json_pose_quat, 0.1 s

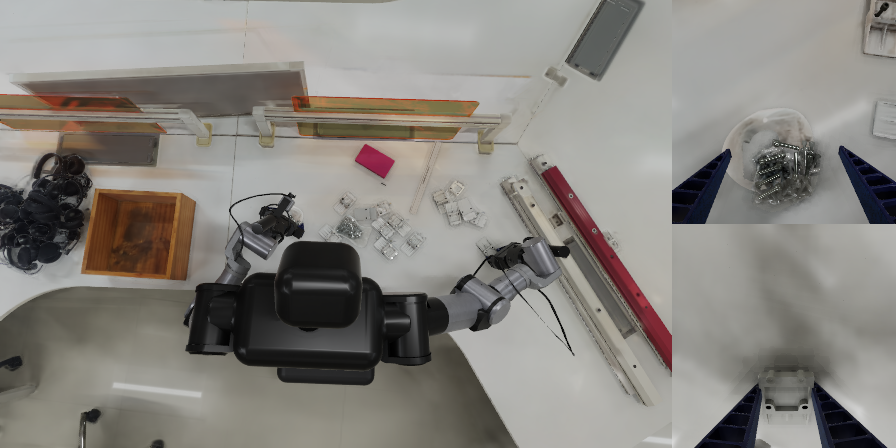R 208 -632 13, 9 5 -99, -61 79 -2, 44. L 316 121 59, 46 -26 -85, -50 -87 0, 103. Camera 65 -55 1385, 17 1 -99, 3 -100 0
{"right": {"position": [0.208, -0.632, 0.013], "rotation": [0.053, -0.323, 0.945, 0.008], "gripper": 0.044}, "left": {"position": [0.316, 0.121, 0.059], "rotation": [0.072, 0.929, -0.249, 0.266], "gripper": 0.103}}

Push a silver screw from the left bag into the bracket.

{"right": {"position": [0.208, -0.632, 0.023], "rotation": [0.053, -0.323, 0.945, 0.007], "gripper": 0.000}, "left": {"rotation": [0.080, 0.937, -0.228, 0.253], "gripper": 0.061}}
